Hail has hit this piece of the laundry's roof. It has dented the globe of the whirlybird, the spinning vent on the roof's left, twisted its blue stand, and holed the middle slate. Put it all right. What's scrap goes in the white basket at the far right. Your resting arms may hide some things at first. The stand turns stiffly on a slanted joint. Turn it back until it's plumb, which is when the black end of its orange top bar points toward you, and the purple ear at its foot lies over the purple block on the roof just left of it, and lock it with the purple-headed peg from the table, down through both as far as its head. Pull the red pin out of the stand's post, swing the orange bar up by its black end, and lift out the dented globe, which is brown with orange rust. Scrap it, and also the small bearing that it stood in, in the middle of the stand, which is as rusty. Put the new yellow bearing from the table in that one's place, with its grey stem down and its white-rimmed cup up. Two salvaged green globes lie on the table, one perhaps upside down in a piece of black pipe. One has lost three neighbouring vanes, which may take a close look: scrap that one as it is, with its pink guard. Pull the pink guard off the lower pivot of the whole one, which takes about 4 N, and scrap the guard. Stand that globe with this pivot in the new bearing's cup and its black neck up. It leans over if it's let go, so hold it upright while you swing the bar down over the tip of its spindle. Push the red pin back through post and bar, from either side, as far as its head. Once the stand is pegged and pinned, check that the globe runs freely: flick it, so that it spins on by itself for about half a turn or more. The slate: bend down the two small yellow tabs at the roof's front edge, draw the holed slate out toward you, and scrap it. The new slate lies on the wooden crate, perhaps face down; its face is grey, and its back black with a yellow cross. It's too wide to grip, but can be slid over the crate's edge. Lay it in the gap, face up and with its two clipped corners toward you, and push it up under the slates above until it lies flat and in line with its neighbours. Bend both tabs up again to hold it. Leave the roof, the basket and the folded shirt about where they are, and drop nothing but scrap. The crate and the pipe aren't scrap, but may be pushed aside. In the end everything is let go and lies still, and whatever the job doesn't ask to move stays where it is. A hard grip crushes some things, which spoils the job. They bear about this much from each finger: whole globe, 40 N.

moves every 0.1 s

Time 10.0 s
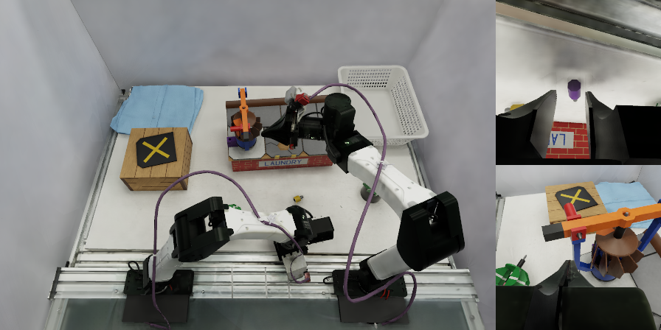C560 R504664374403508521521501598000 L518735329494598520404500471034

R505495488 L494513502
R503499490 L494510502
R503500491 L494507501
R503500491 L494505500
R503499492 L493504500
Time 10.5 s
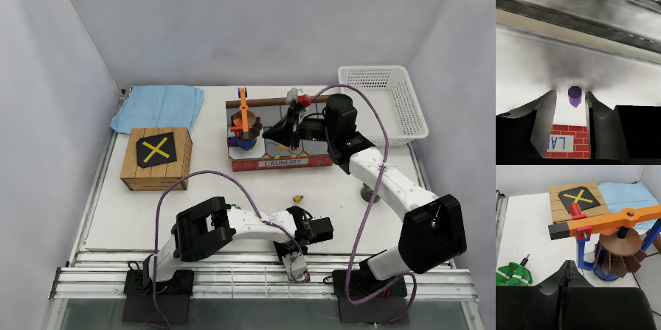C560 R504664372402508519520501598000 L518737329494598520404500471034

R503497494 L493505500
R502497497 L494504500500499501473
L496502500500500501473
R500502501 L497502500500500500482
R500502502 L499501499499500499494
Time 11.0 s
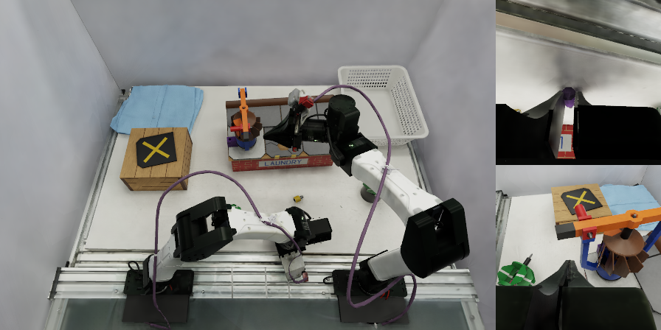C560 R505663370402507519519500598000 L517738330493597522404499471013

R500502502 L499501498499500500494
R500501502 L499501498498500500494
R500502502 L499501498
R499501502 L499502498
R499501501 L499501498
R499501501 L499501498
L499501498
R500501501 L499501498
R499501501 L499501498
R499501501 L499501498
L499501498
L499501498
L499501498
L499501498
R510506499496507497500 L499501498
R521510496493515494500 L499501498
R540515486489525490500 L499501498
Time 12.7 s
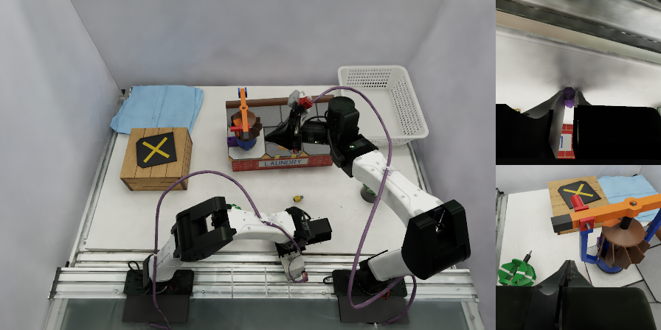C560 R506666371403510522522504597000 L517738330493597522404499471013

R556512476489533487500 L499501498
R567508468490537485500 L499501498
R571511465490538484500 L499501498
R574523464487539483500 L496488498497497499490
R577535464484540483500 L492474498496495499490
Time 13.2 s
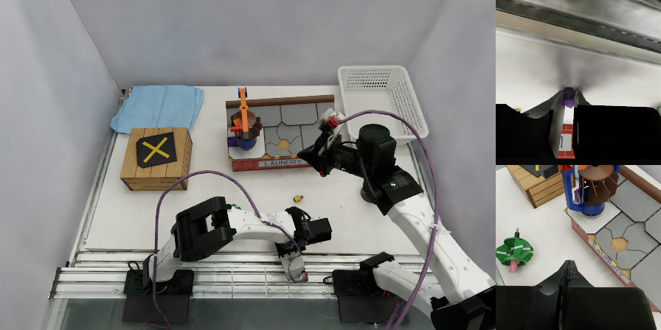C560 R527665357421526555558505581000 L517738330493597522404499471013

R579541462483540483500 L487451506494486494490
R579541459484540484500 L485429514493478488490
R572535461486536486500 L483409522493471480490
R564531464488532488500 L482400526494467475490
R547524473491524492500 L474406521492466473490
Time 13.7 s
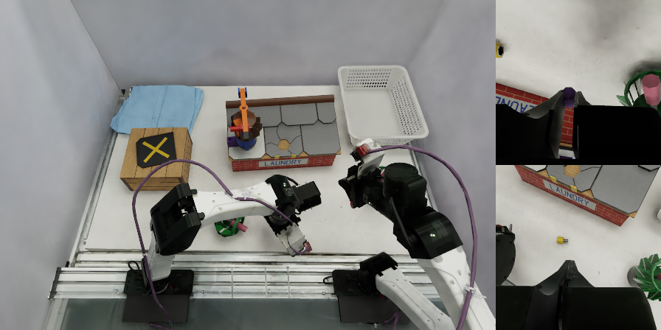C560 R554674340459546579589500546000 L509717340503599514418510443013

R532519480493517494500 L469416516490467474490
R518514489495510497500 L467426510489469473490
R510508495497506499500 L469430507488470471490
R505504498499504500500 L473434506489473467490
R503501500500504501500 L477437505490474464490
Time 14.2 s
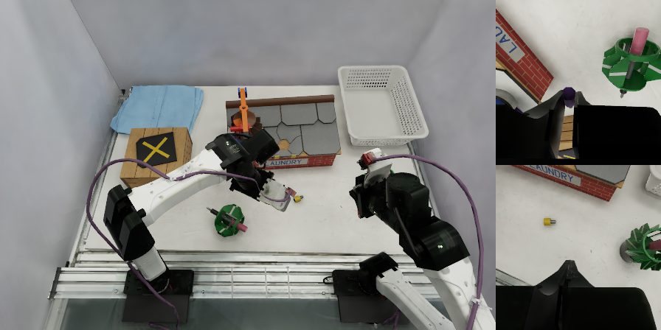C560 R560678336468552579592498539000 L495696348525596509450520416013

R502500500500503501500 L482444506492478461490
R501500501501503502500 L487453506493480459490
L495461513496484456490
L502463520499487454490
R499497501 L507465530503490452490
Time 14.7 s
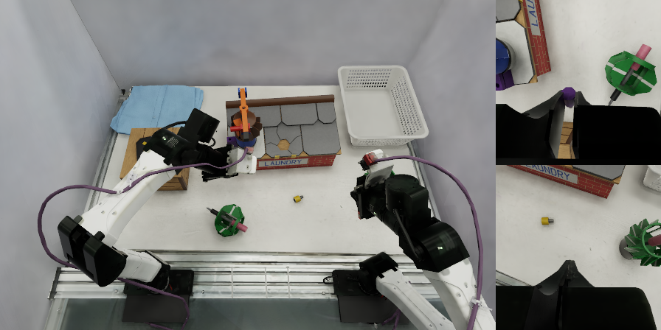C560 R561679336470552580594499535000 L481684355562577516495524403013

R499497502 L509464537507492451490
R499496502 L507464544508494450490
R499497502 L504462549510496450490
R499497502 L498461555507497451490
R499497502 L492461557505498453490
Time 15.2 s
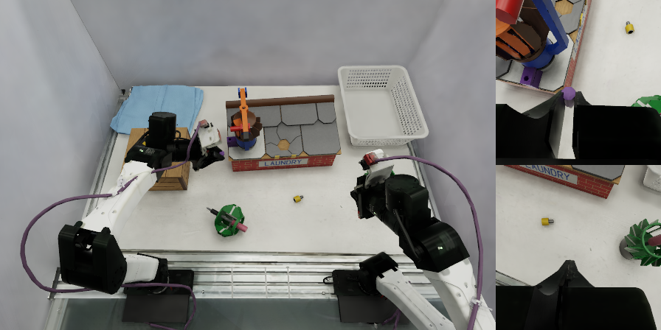C560 R561679336470552580594499535000 L476684372587538532528515405013

R499497501 L488465559499499458490
R500498501 L485471556495500463490
L496476545497502472490
L507482533500503480490
L518485516505505489490
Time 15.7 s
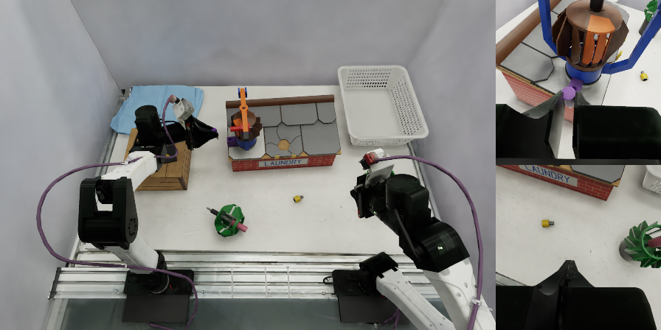C560 R561678336470551581594499535000 L470686393592509538539489408013

L521487508508505494490
L521490502508504497490
L520495500507504498490
L516502500505503499490
L513505501504502499490
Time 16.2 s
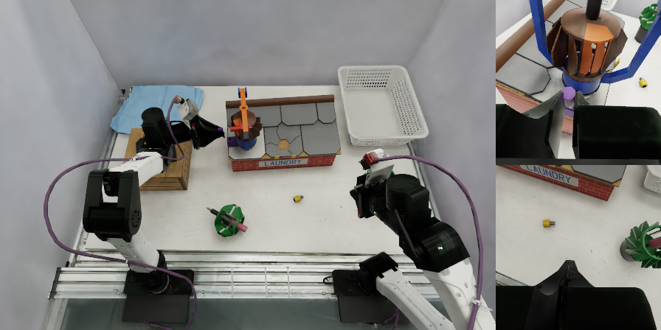C560 R560678336470551580593499536000 L474687394594505535535491407013

L511502502504501499490
L509496502504501499490
L508492503505500499490
L507490503505500499490
L507491503504500500490
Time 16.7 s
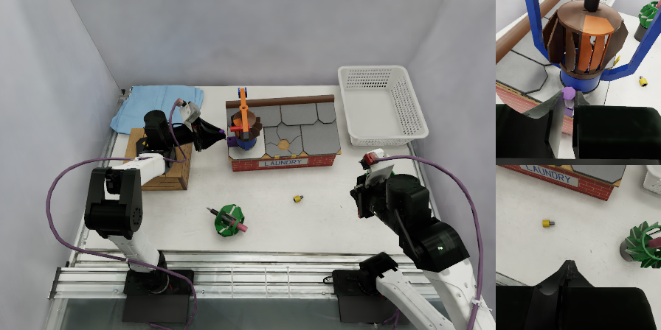C560 R560678336470551581593499536000 L475689393594505534534491407013

L507492502504501500490
L506493502503501500490
L503493503503500500490
L501493504
L500493504
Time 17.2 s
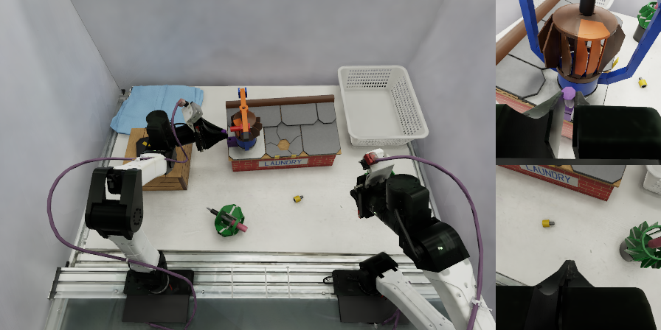C560 R560678336470551581593499536000 L477689393594504534534492406013

L500494503
L500495502
L501497501
hold
hold
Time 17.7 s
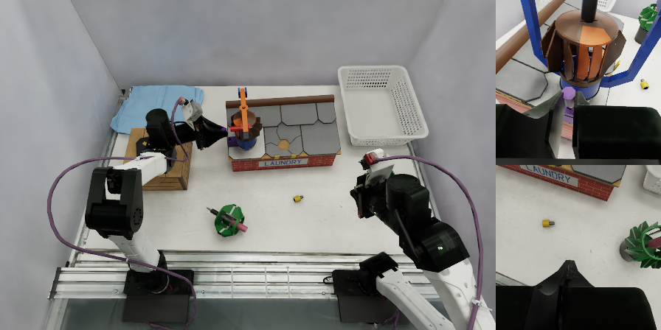C560 R560678336470551581593499536000 L477688394594504534534493406013

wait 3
L501503501
L501507502
L501507502
L501506502
L501504501
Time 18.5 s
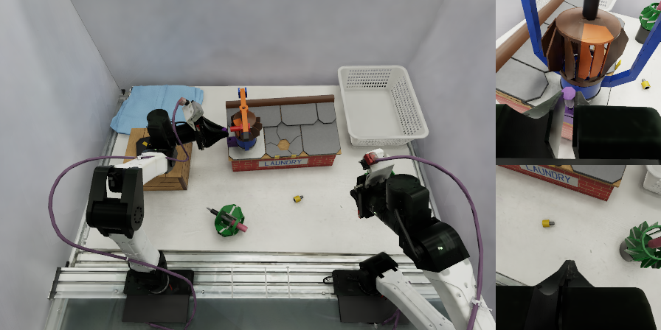C560 R560678336470551581593499536000 L477688394594504534534493406013

L501502500
L501504500
L502506501
L501506501
L501506500
L501506500500500501490
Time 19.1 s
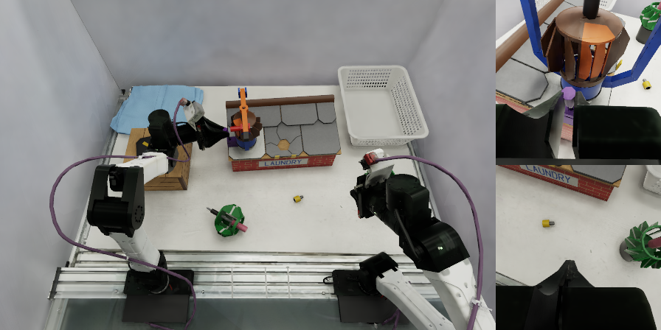C560 R560678336470551581593499536000 L478689395594504534534493406013

L501506500500500502490
L501506500
L501506500
L501509500498499504490
L501511500498499507490
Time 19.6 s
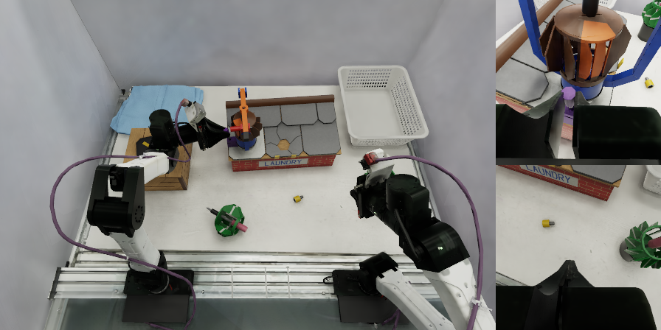C560 R560678336470551581593499536000 L479690395594505534534495406013

L502509500498499507490
L502504500499500507490
L501501499500499505490
L500499499501499504490
L500497499
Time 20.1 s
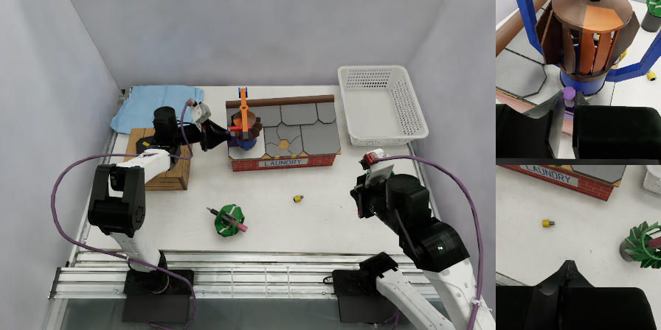C560 R560678336470551581593499536000 L479694395594512533534494406013

L499494499
L499492499
L499491499
L499491498
L499491499
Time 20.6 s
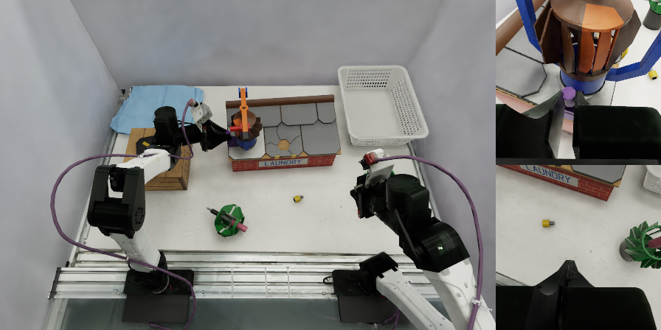C560 R560678336470551581593499536000 L479693395593513534535495406013

L499493499
L500496499
hold
hold
hold
L501506499499501504490
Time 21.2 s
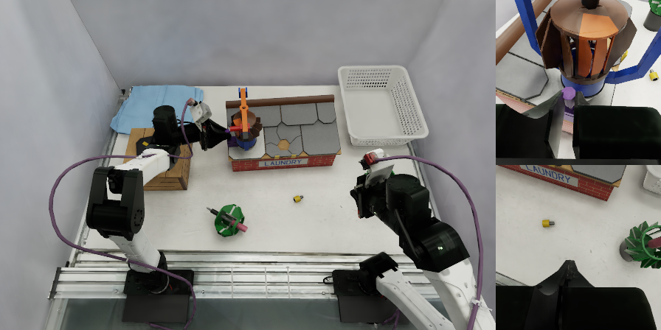C560 R560678336470551581593499536000 L479692395593513534535497406013

L502510500499501509490
L503512500499500510490
L502513500499500509490
L501516499499499506490
L500517500498499504490
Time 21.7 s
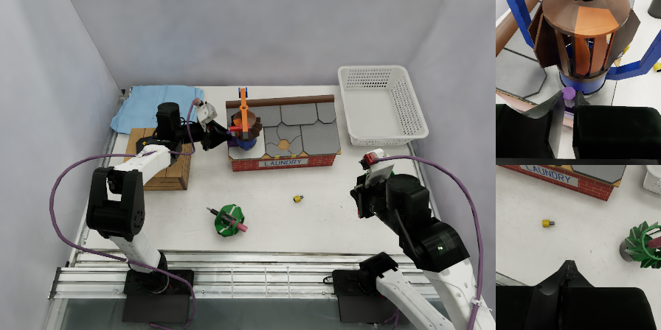C560 R560678336470551581593499536000 L480693395592520533534500406013

L498523497494498503490
L498530495491498503490
L497536493489498503490
L497540492487498503490
L497539492488498503490
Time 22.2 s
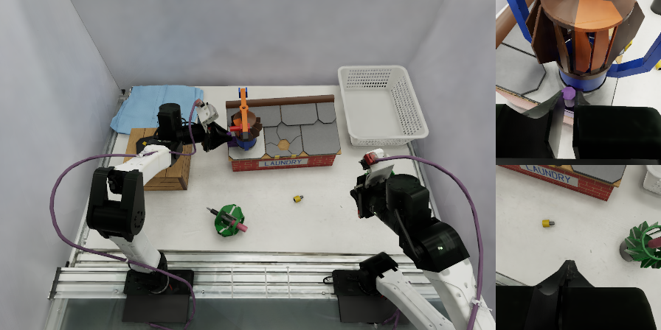C560 R560678336470551581593499536000 L480695395591522534535499406013

L497537492488499502490
L499525494493500501490
L501514496497502500490
L501509498499502500490
L502503500501502499490
L502504499
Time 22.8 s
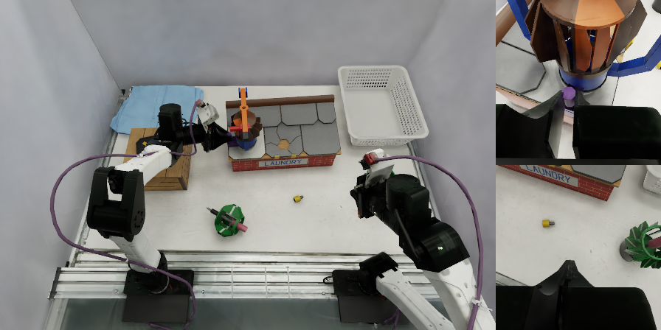C560 R560678336470551581593499536000 L480696395591523535536499407013

L502504499
L502504499
L501505499
L501504499
L501505499
L501505499
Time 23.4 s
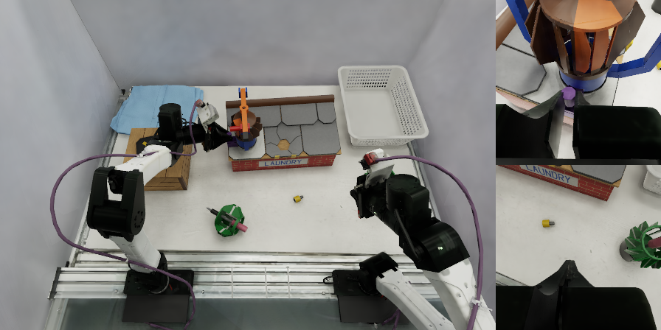C560 R560678336470551581593499536000 L480695395591522534535500406013

L501506499
L501506499
L501506499
L501506499
L500505500
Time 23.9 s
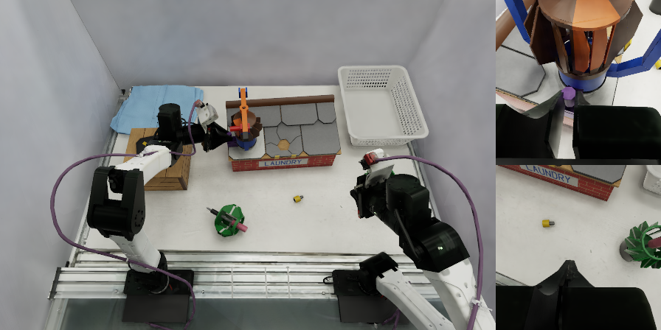C560 R560678336470551581593499536000 L480695395592521533534501406013

L499506500
L499506500
L499503500
L499500501499499501490
L499500501499499501514
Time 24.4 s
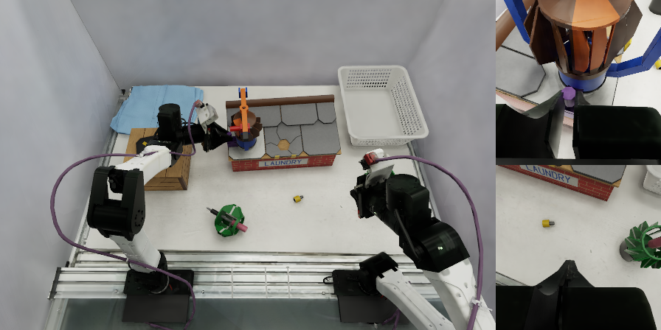C560 R560678336470551581593499536000 L480695395592520533534501406013

L499500500499499501512
L499500501499499501511
hold
hold
hold
hold
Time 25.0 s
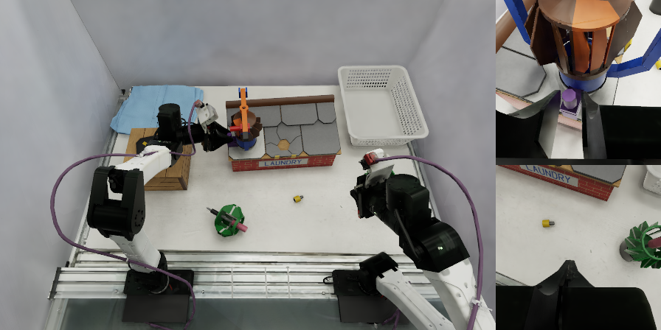C560 R560678336470551581593499536000 L480695395592520533534501406025

hold
hold
hold
L499498501
L500497502
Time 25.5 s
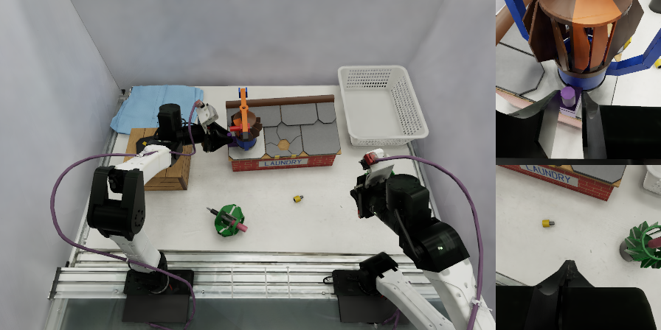C560 R560678336470551581593499536000 L480696395592522533534500406025

L500498501
L500497501
L500498500
L500498500
L500498500
L500498500
L500498500
L500498500
L500498500
L500498500
hold
L500498500
hold
L500498500
L501498500
L501498500
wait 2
R489506498500499504540 L488498494501500501500
R478513497501498508540 L476497488502501503500
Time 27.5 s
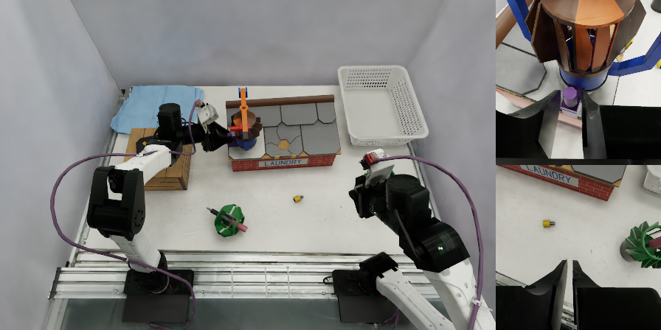C560 R560678336470551581593499536007 L480696395592522534534500406025

R456527493502491510534 L475487479508502511500
R442542492503487511500 L477479471512503518500
R431547492506483510500 L490468463517505525509
R427542493510482510500 L498461463521505531509
R424532493514481513500 L501458461521504534506
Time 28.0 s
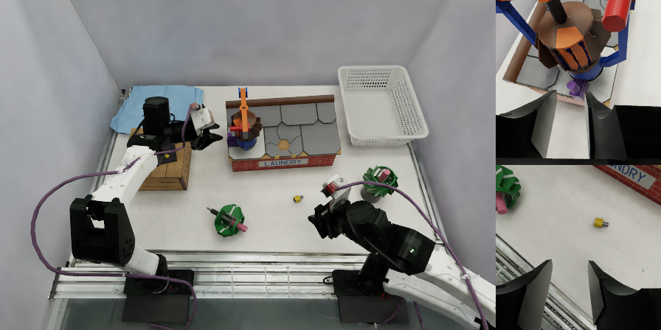C560 R535697328442547566577505564041 L475678387587531538528532410033

R420526492517480515500 L501461459520504535500
R419524488518480517500 L498468463517501532500
R419522484519479520500 L496475469515500529500
R427519488517482521500 L501490479509500523500
R432516492515485523500 L507500489505500517500
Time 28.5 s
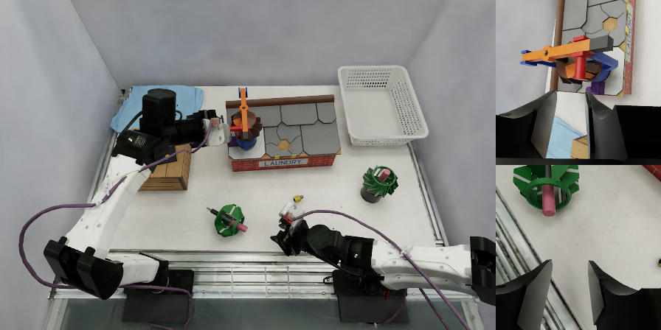C560 R510716322424538553558501582041 L479657374578543545509564423033

R445518497511489518500 L504510496500499511500
R456520499508491514500 L499515500498498508500
R470510498507493512500 L495515503497497505500
R483493498506495512500 L495513504497497504500
R489473498506497515500 L497512503496498503500
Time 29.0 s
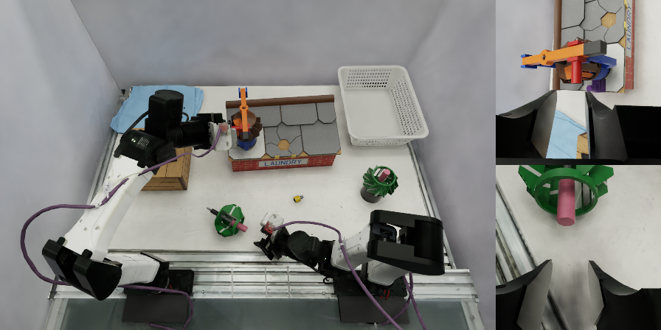C560 R498728323419533549551500586041 L480658373576547546505566425033

R493474498505498512500 L498512502496499503500
R499486497504498507500 L498511502497499502500
R502492497503498504500 L499509502497500502500
R503495496502499502500 L500506502
R502497497 L500504501
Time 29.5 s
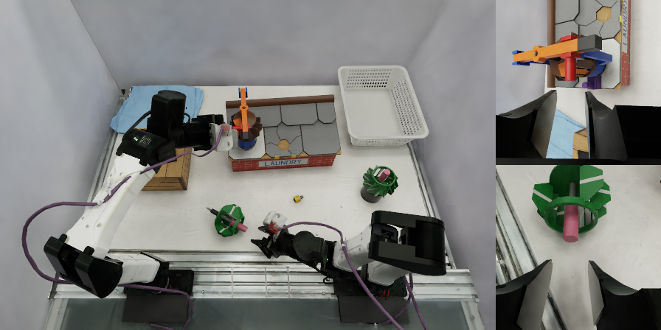C560 R497723323416524548550501587041 L480661373574550544503564423033

R501498498
R502502501 L500497500
R503505501 L500496500
R502505501 L500497500
R502504502
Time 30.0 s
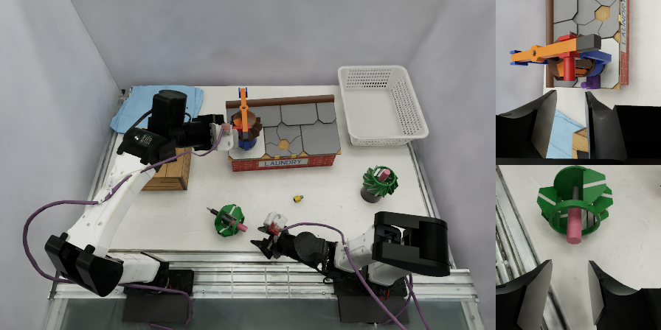C560 R497722322415523548549501587041 L480661373574551544503563423033

R501503502
R501503501
R501503501
R501503501
R501503500
R501503500
R501503500
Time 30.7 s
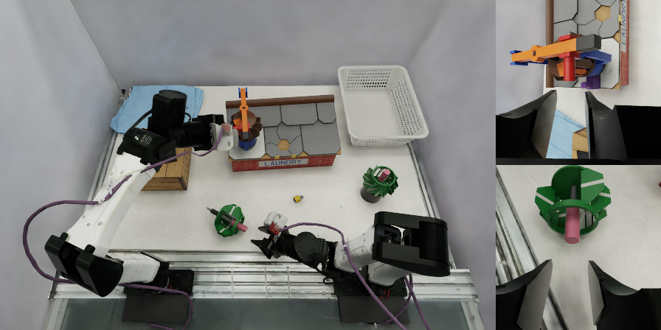C560 R497722322416524549550501586041 L480661373574551544503563423033

R500503500
hold
hold
hold
hold
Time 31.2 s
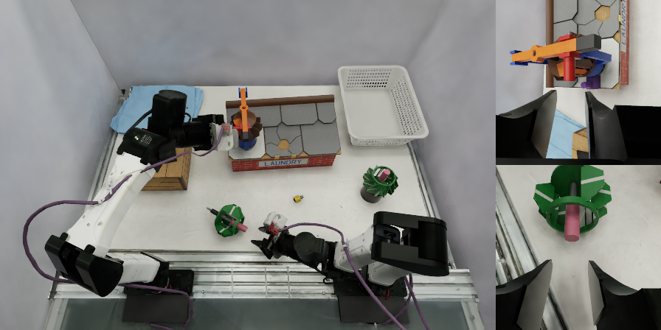C560 R497723322416525549550500586041 L480661373574551544503563423033

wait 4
R488499506 L507502506501499499500
R477500512 L515505512502498498500
R469499516 L519508514
R467494517500499503500 L521515515
R473492514501498504500 L519522512497499501500
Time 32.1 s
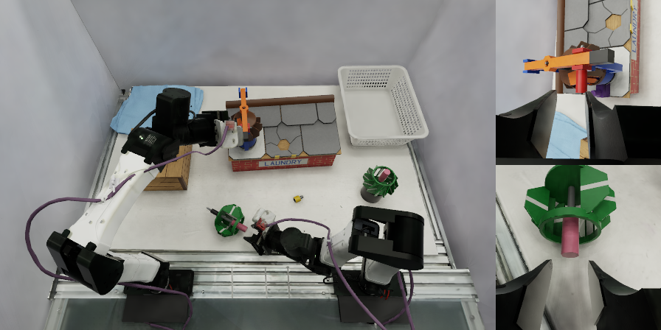C560 R491726326418528549551500586041 L484659376575546547505567426033

R479493510501498504500 L515525511495499502500
R485494506501498503500 L510523507495499502500
R489491503502498504500 L507519504495499501500
R491487502502498505500 L505516502496499501500
R492487503502498505500 L505516502496499501500
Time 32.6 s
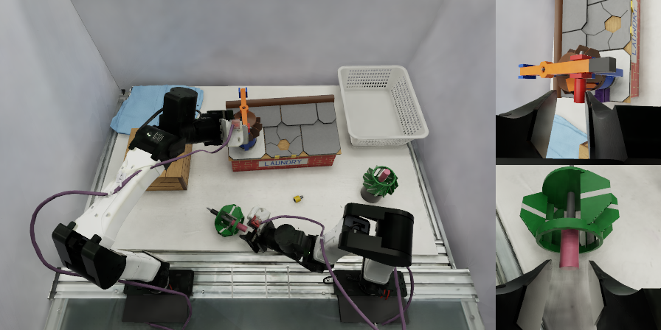C560 R488727328418529549551500586041 L486661378575547546504566425033

R492488502502498504500 L505516502496499501500
R492488503502498504500 L505516502496499501500
R493488502502499504468 L504515502497499502473
R494491501502499503468 L502512502497499502473
R497494500501500502477 L500506501499499501482
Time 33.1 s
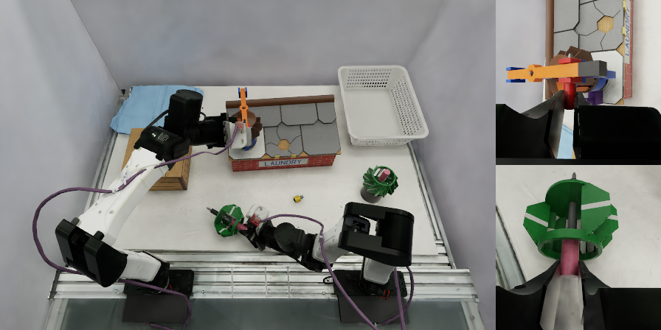C560 R487725328416527548550501587018 L487665377575549544504563423014

R498496500501500501491 L499501503501499500494
R498496500500500501491 L499501503501499500494
R498496500500500501491 L499501503501499500494
R498496500 L499501503
R499497500 L500501503
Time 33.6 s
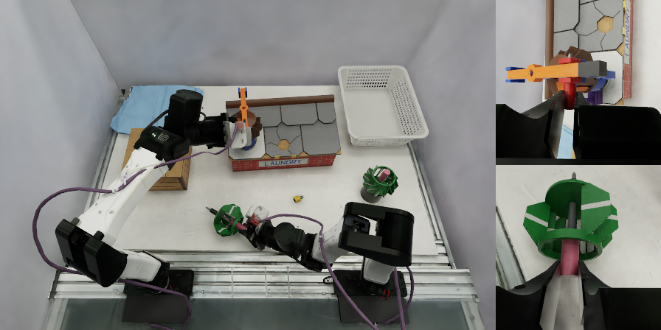C560 R486725329416526548550500587018 L487665377575549544504563423014

L500501502
L500501502
L493501502
L487501501
L482502500501501501490
L477502499
L467509495498501503490
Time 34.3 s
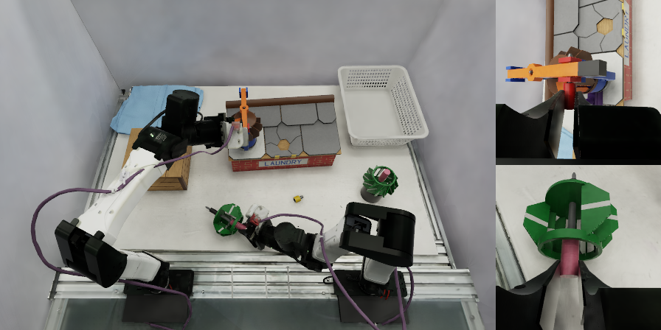C560 R486724329416525548550500587018 L487665378577548542503563423014

L458516493495500504490
L457539486485499502490
L456563480475496501490
L470587473466493497490
L490597465461493491490
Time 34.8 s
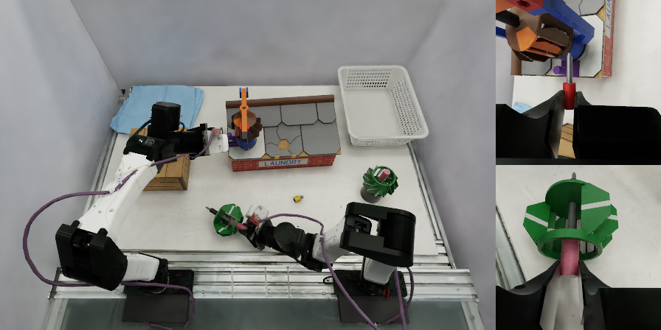C560 R486724329416526548550500587018 L473684375574556537508547412013

L502583465465491488490
L505568473471488488490
L505545482480490491490
L506530486486494493490
L506511492493498494490
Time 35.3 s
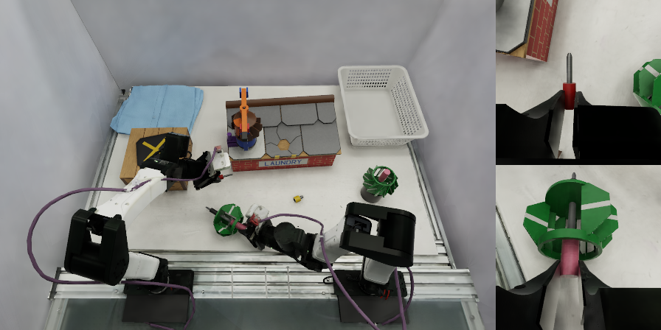C560 R486724329416526548550500587018 L471711365572563527523514404013

L506500495497500495490
L505496496498501496490
L505495495498502496490
L504496494498502497490
L504496494498502497490
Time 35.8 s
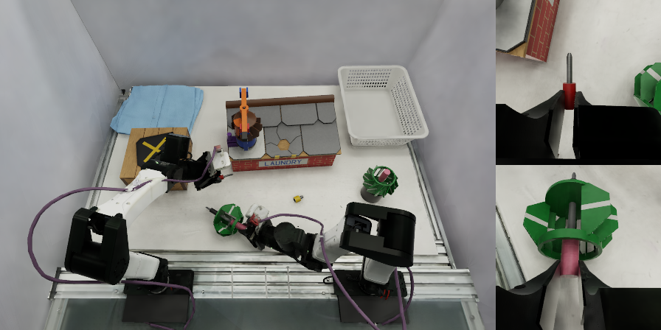C560 R486724329416526548550500587018 L472712366573562528525514404013

L505496494498503497490
L504496494498502497490
L503497495499502498490
L502498496
L500498497
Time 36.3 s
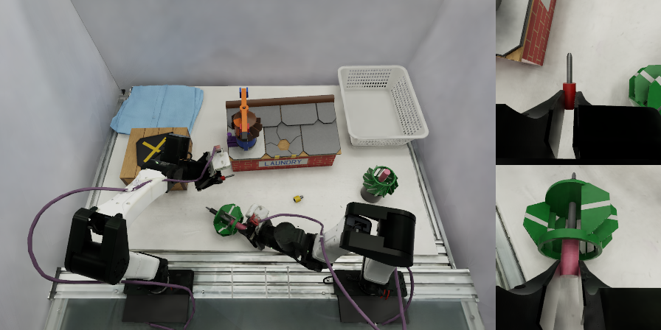C560 R486724329416526548550500587018 L473711364575561526524511404013

L500499498
hold
L499498500
L499498500
L500498501
L500498501
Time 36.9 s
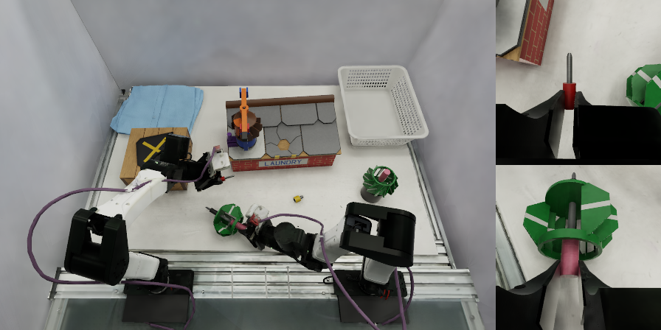C560 R486724329416526548550500587018 L473711364575561525524511403013

hold
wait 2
R505492501499500499490 L488497509500495501490
R510483502498499497490 L476495516499490501490
R527467514497502499490 L462492525499484501490
R542457527496505501490 L452487534500480501490
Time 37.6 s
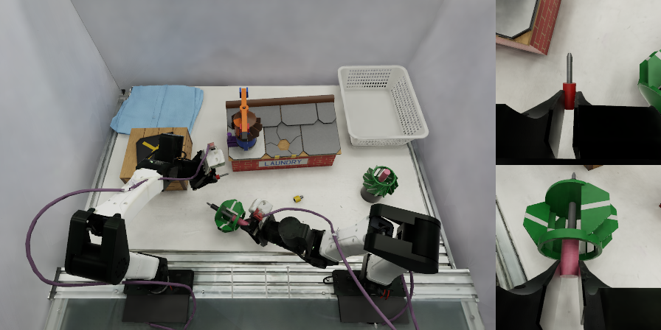C560 R489714331416523549551502586018 L466711367573562531532510406013

R560464536495510502490 L458485533501482501490
R572480535492512500490 L467487527501486501490
R580501528489514498490 L480495517500491501490
R583515524485516496490 L487500511499494502490
R583519522482520498490 L491502508498496502490
